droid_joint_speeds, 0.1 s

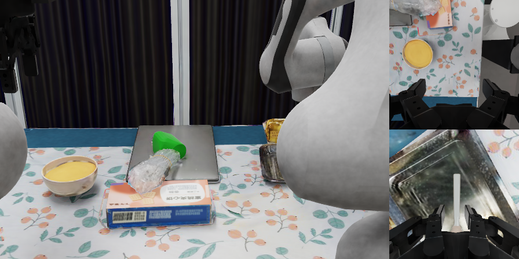R joints -5 30 -1 -118 -14 142 85, 564 -323 30, -10 -14 -98, -83 55 1, 32. L joints 0 -40 -1 -153 0 112 46, 328 251 303, -2 0 -100, -100 1 2, 85. Camera -375 -49 534, 91 1 -41, 2 -100 0

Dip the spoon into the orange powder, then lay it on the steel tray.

[-0.02, -0.43, 0.04, -0.04, 0.08, -0.39, -0.10, 0.63, 0.00, 0.00, 0.00, 0.00, 0.00, 0.00, 0.00, 0.00]
